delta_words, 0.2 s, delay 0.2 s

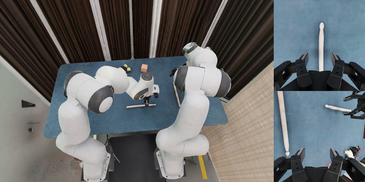R 287 981 718, -59 80 -6, -80 -59 -4, 58. L 64 1063 548, 3 100 0, 7 0 -100, 55. Camera 1135, 0 86 52, 100 1 0

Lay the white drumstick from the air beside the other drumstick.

R left 1 away 7 tipaway 1 ccw 1 tipleft 3 open 1 L right 3 up 2 near 4 ccw 1 tipleft 1 open 1
